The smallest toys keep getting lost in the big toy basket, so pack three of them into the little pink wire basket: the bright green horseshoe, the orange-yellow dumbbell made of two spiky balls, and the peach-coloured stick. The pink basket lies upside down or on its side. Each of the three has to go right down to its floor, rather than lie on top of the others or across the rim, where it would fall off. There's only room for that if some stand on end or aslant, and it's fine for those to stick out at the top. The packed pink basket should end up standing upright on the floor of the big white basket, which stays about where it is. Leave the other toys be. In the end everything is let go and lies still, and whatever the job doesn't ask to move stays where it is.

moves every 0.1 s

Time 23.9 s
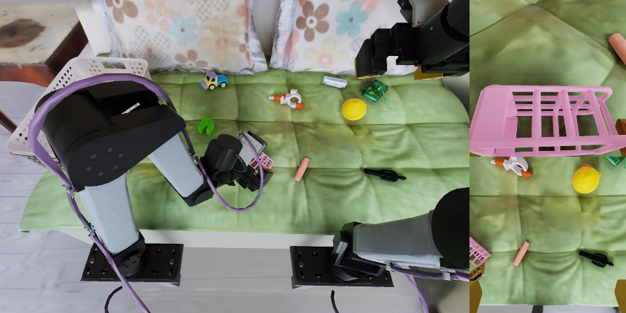C556 R574568344501589546600500498093 L520639343562551560569500428093

L502491503503500498500
L500495502
L500497501
L500497501
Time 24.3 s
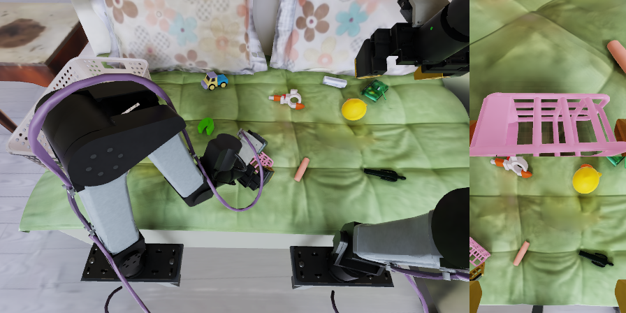C556 R574568344501589546600500498093 L520638344563549560569500428093

L500497501
L500498501
hold
hold
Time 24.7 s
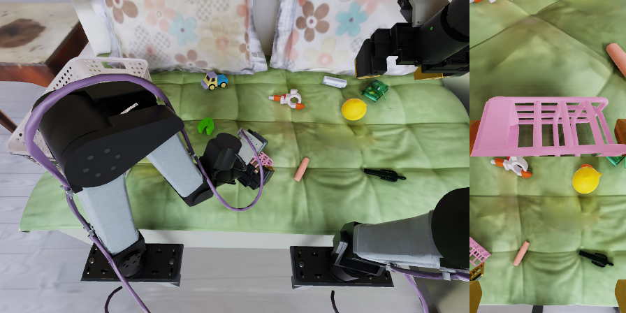C556 R574568344501589546600500498093 L520637344563548561569501428093

hold
hold
L499501500500499500460
L499501500500499500460
L499501500500499500460
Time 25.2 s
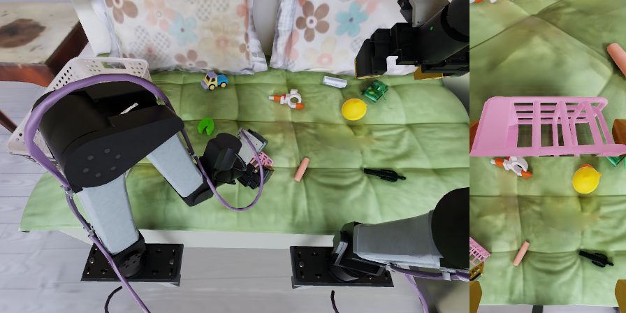C556 R574568344501589546600500498093 L520637344563548561569501428089

L499501500499500500460
L500501500499500500460
L495505497496499504490
L491509494493499508490
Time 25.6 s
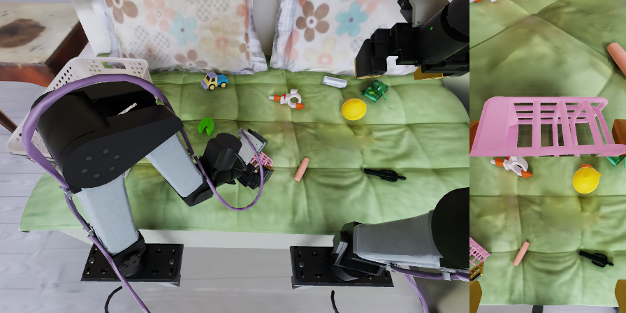C556 R574568344501589546600500498093 L520637344562549561569501428089

L488505493490496511490
L487501493488493513490
L488494495487489514490
L491489497486485514490
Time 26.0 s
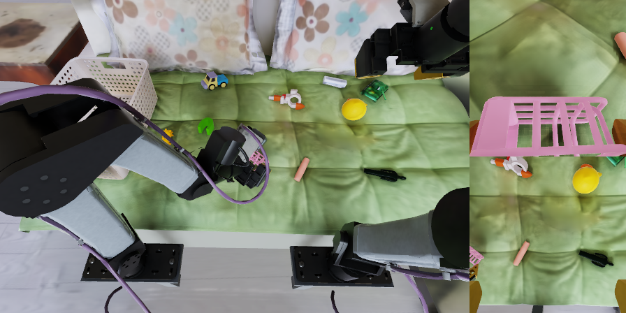C556 R574568344501589546600500498093 L517633342553559560573503432089

L491488497483481515490
L488492496481478516490
L485495494478475517490
L482498491476473516490
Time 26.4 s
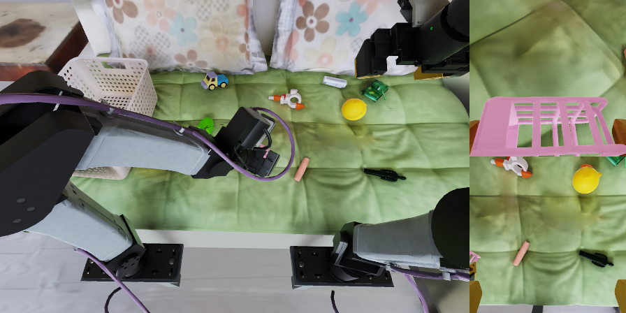C556 R574568344501589546600500498093 L518626344536572560584502446089

L481498489473471515490
L481502488470469515490
L482508487466467514490
L483512484464465512490
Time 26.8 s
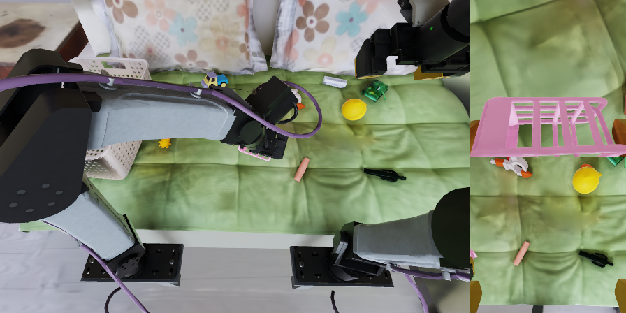C556 R574568344501589546600500498093 L519620345517585549596498470089

L484513484462463508490
L488514483460462503490
L490516486459461499490
L494517486459461495490
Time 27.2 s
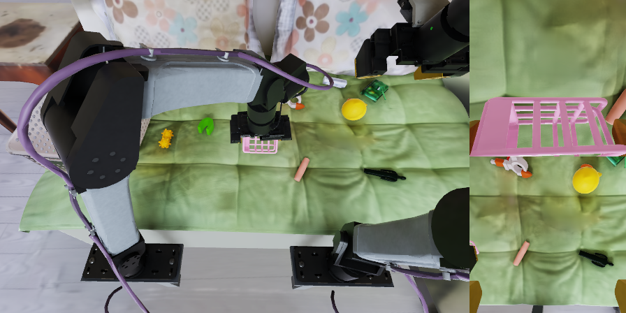C556 R574568344501589546600500498093 L520620347508596526599490506089

L497520485460463491490
L501521486461463487490
L502524487463465485490
L504526490465466483490
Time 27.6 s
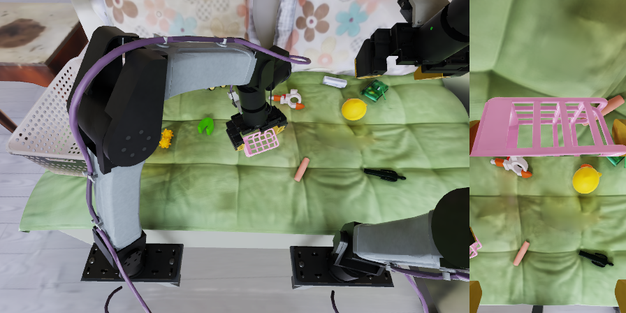C556 R574568344501589546600500498093 L519624349517598502589483543089

L503530490470472486490
L501535488474477488490
L499539484479485494490
L499539483482490497490
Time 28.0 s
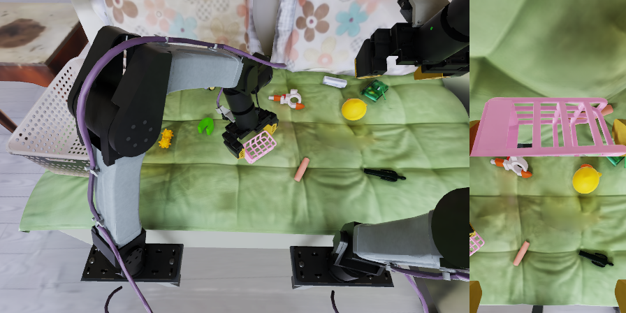C556 R574568344501589546600500498093 L518630348529595491576483563089

L500531485486494499490
L499526486488496500490
L498521487489497501490
L497518487489498501490
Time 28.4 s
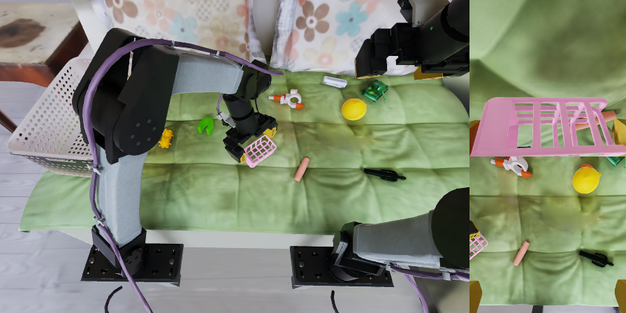C556 R574568344501589546600500498093 L519633348531595490574483565089

L496518487489498502490
L496517486488498502490
L495517486488498502490
L495517486489498502490
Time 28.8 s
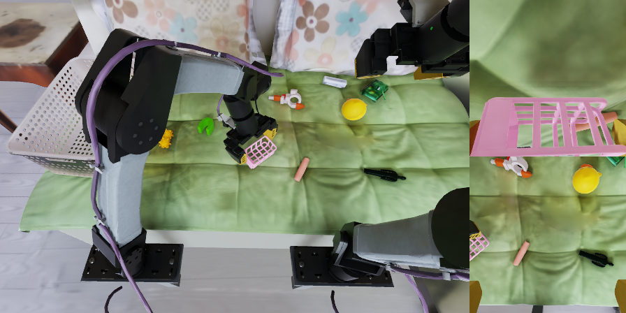C556 R574568344501589546600500498093 L519635348531594488574484566089

L496513489491498502490
L496507491493499501490
L497503493495499501490
L497501494497500501490
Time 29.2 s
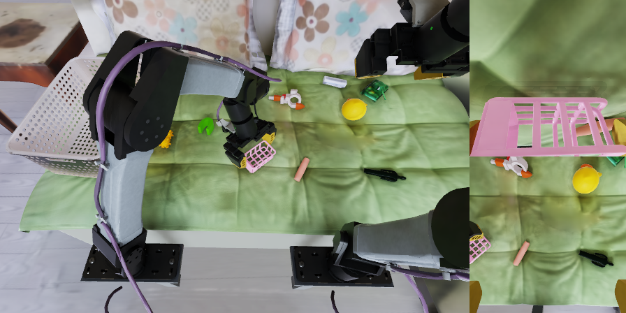C556 R574568344501589546600500498093 L519638346531594484573488568089

L497500496
L498501497
L498501498
hold
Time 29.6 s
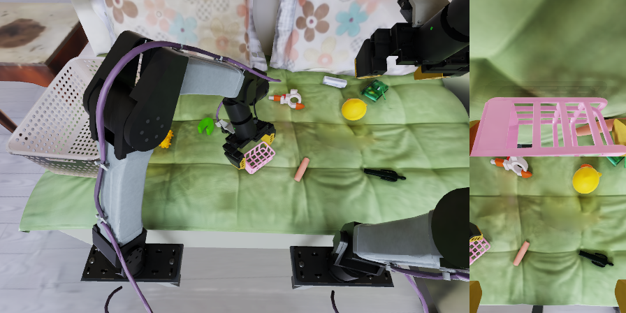C556 R574568344501589546600500498093 L518638345530594482573489568089

hold
hold
R500500500500500500477 L500500500500500501514
R500500500500500500477 L500500500500500500505
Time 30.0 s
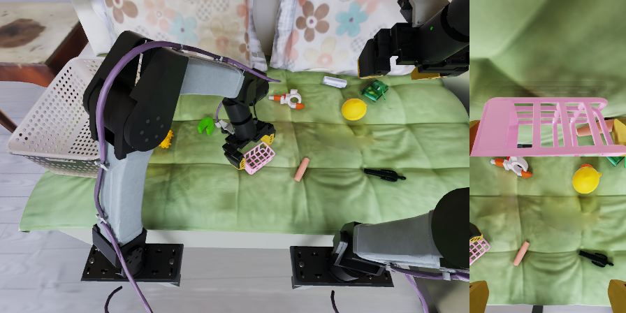C556 R574568344501589546600500498077 L518638345530594482573490568091

R500500500500500500487
hold
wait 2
L499493499499500499500
L497486497498500498500
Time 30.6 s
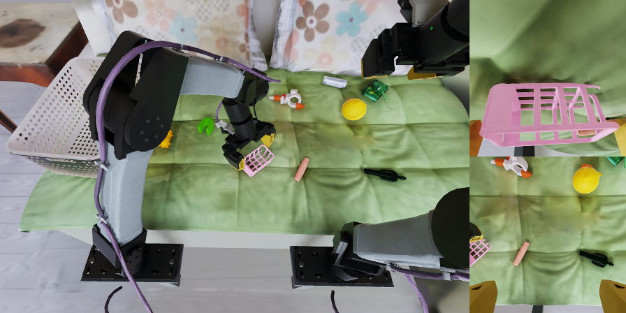C556 R574568344501589546600500498070 L518638345530594481573491568093

L494475498498499495500
L493465500499499492500
L492454501501499491500
L492445501502500490500
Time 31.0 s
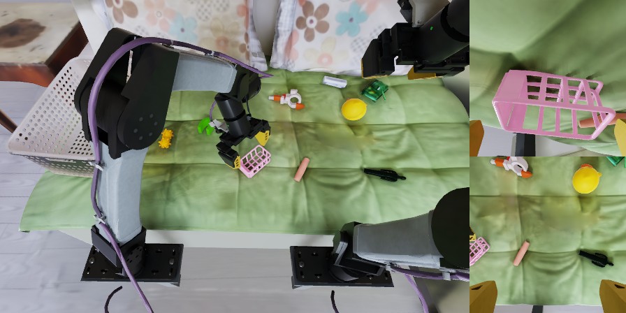C556 R574568344501589546600500498070 L514634344533592477570492571093

L487435507507504491500
L482430514511507492500
L469424526520511493500
L457421532527515495500
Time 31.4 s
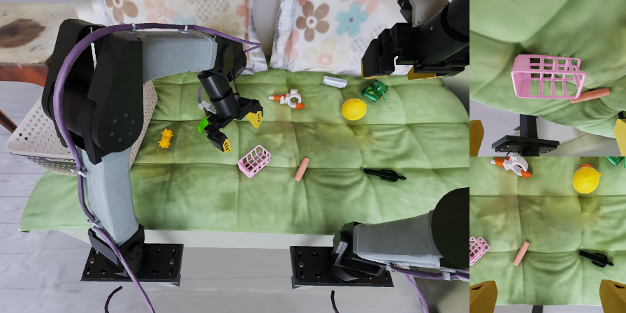C556 R574568344501589546600500498070 L507618349538591483572483568093

R497502508504502499500 L444423531531518498500
R494503515507504497500 L436427529534519502500
R475511520511507497500 L430432522534521507500
R460513522515510497500 L427435516534522511500
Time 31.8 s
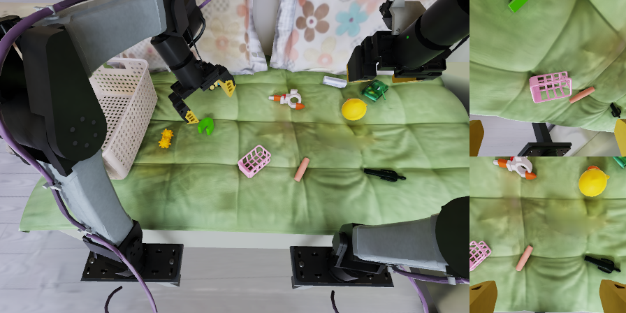C556 R567573347502588547600498500070 L488600358537593502579467552093

R443518521518512498500 L425436508534523515500
R437519523521515499500 L423436501534523518500
R433522525521517500500 L423437491533523522500
R433522527521519502500 L423438485532523525500
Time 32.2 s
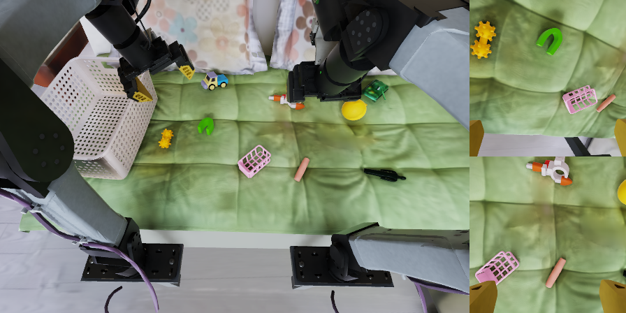C556 R542585350504583555600495500070 L464586358527594521590468529093

R434523529521520502500 L427441476529522528500
R434528530520520502500 L429444471527521530500
R434531528519519501500 L441450470523518529500
R435531527519518501500 L452456471519516528500
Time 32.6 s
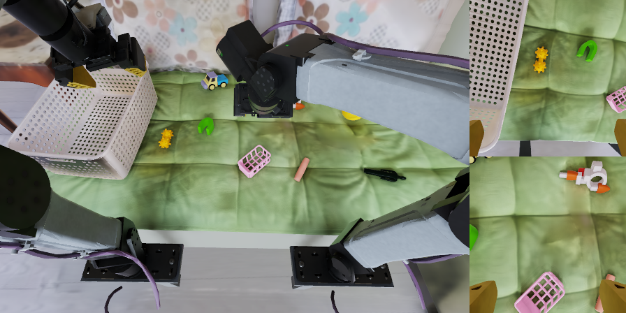C556 R516599355511577563599493492070 L443574349510592537598485511093

R435531526518517500500 L468466478515512522500
R434528527519516500500 L477473485512509518500
R432525529520514501500 L485479493510506513500
R435527527519513501500 L490483497508504509500
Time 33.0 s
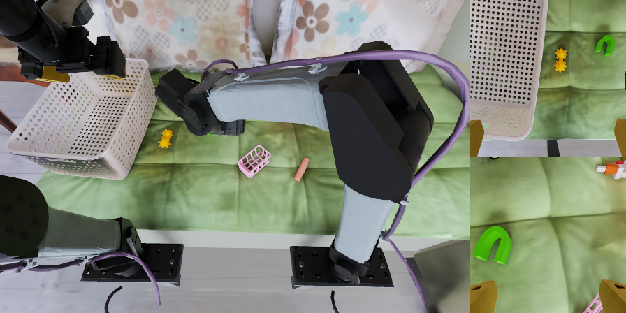C556 R493615360519570569598490483070 L437569344503591542600496502093

R447527524517512501500 L493485499507502507500
R457527521514510500500 L494485500507501506500
R477519515511508499500 L494485500508501506500
R490513512509506498500 L494485501508500506500
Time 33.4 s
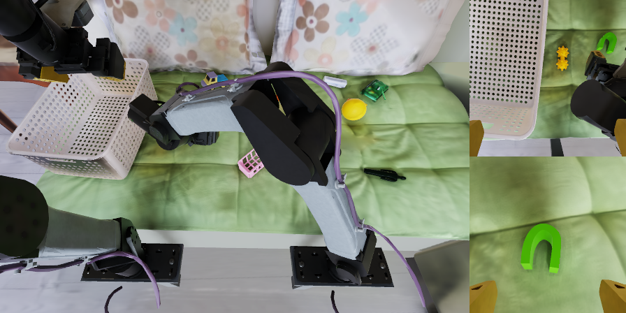C556 R479627365523564573597491477070 L437569344502591542600498500093

R499504508507505498500 L495485501508500505500
R501497507507504498500 L496487503507500504500
R500495506506503499500 L497491505505500503500
R501495505506503498500 L498494507504500501500
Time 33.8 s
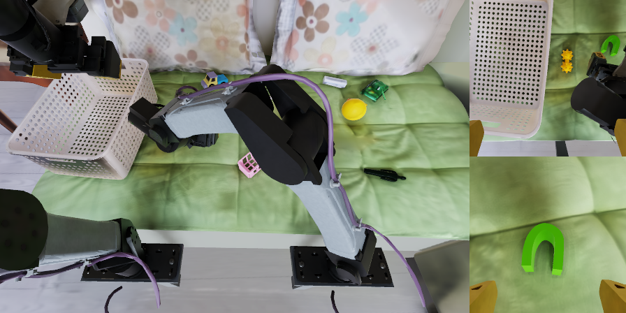C556 R478628365524563574597492476070 L436567343499589546600501500093

R501495504505503498500 L499495506503500501500
R502496504505503498500 L500496504
R502497503504502498500 L500498503
R502499501502502497500
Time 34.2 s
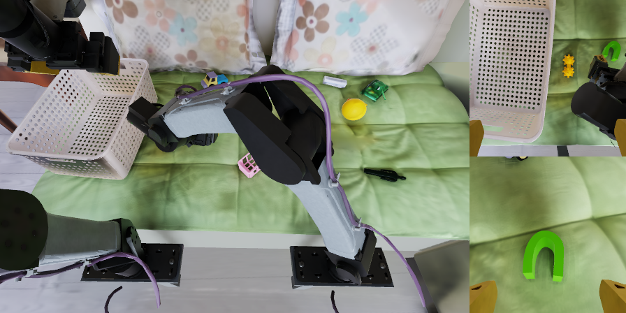C556 R478627366526560576596493473070 L436565344498588548600502500093

hold
hold
R503501498
R503501498
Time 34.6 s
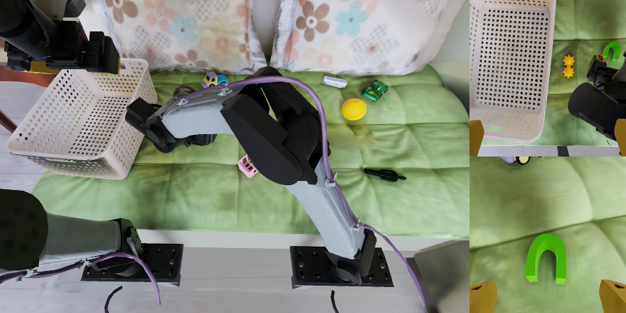C556 R478627367526559577596493472070 L436565344498588548600502500093

R503501498
R502501499
hold
hold
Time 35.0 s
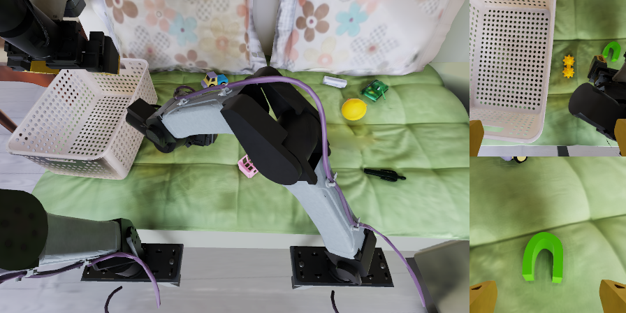C556 R478627366527559576596491472070 L436565344498588548600502500093

hold
R499508505500500502500
R499515509
R498520512500501502500
R497518510
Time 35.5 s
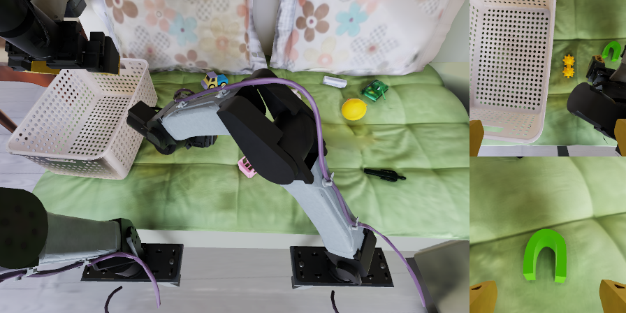C556 R478631367528559576596490472070 L436566344498588548600502500093

R500516511
R499510512501500503500
R499507512501500504500
R500510511
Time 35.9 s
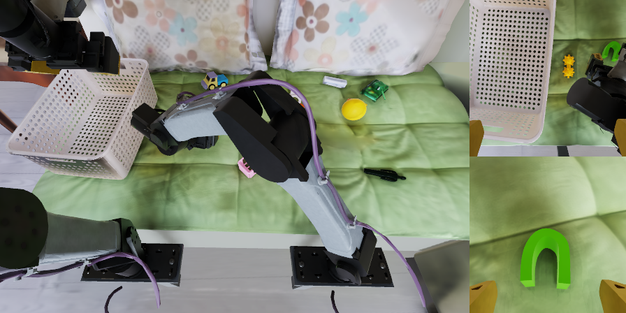C556 R479633369528559576595492471070 L436566344498588548600502500093

R501513510
R502515509
R502516508
R502514506
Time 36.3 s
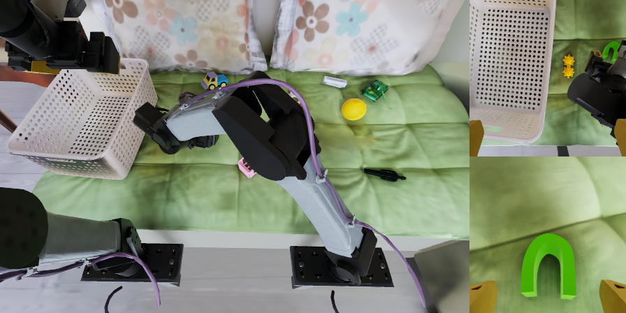C556 R479634371528558576595493470070 L436566344498588548600502500093

R502513504
R502511502
R502511502
R502511502
